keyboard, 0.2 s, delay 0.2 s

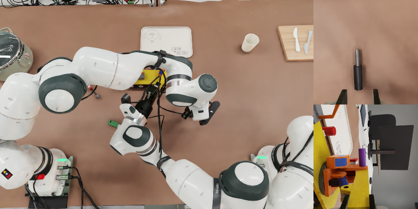R -7 883 420, 47 15 87, 7 -99 13, 27. L 143 979 325, -6 100 3, -60 -1 -80, 35. Camera 1033, -1 94 35, 100 1 0

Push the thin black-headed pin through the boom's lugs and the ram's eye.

R> x27 L> a1 f9 w1 x1
